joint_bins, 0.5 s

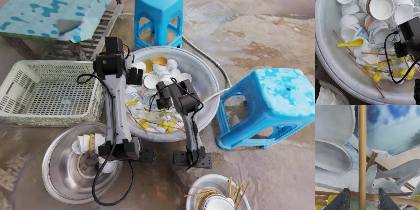R joints 27 133 73 -23 1 9, 359 23 145, 11 3 -99, 29 -96 0, 30. L joints 12 77 100 -84 7 10, 277 194 568, 48 -1 -88, 0 -100 2, 94. Camera -115 41 1101, 45 2 -89, 8 -100 2

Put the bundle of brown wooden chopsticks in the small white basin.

128 128 128 128 128 128 69 128 128 128 128 128 128 255
